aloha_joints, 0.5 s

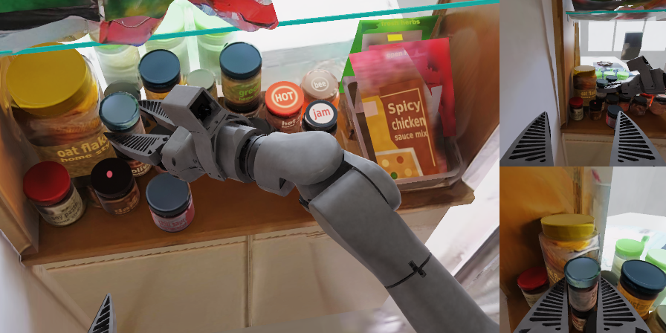R joints -43 -3 -28 -105 -4 -43 23, 588 158 140, 61 66 -43, 74 -68 1, 53. L joints 142 -3 -7 -160 -5 -2 -5, 290 256 238, 94 0 -35, 0 -100 -1, 119. Camera 78 78 903, 47 -9 -88, -20 -98 0
[2.474, -0.055, -0.120, -2.789, -0.092, -0.029, -0.095, 0.99, -0.756, -0.059, -0.489, -1.839, -0.074, -0.754, 0.406, 0.44]

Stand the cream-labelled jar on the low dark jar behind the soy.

[2.474, -0.055, -0.120, -2.789, -0.092, -0.029, -0.095, 0.99, -0.760, -0.058, -0.490, -1.809, -0.071, -0.718, 0.404, 0.10]
